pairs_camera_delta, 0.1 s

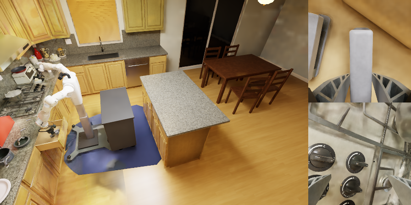R -1872 -320 2431, -44 86 25, -70 -16 -70, 85. L -1305 425 1980, 7 70 71, 80 39 -46, 27. Camera 1444, 0 -77 -64

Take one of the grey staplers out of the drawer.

R: position x=+33 y=+3 z=-13 rotation rx=-1.2 ry=+1.6 rz=-2.0 | L: position x=-1 y=-24 z=-19 rotation rx=-0.6 ry=-3.9 rz=-0.8 grip=-27
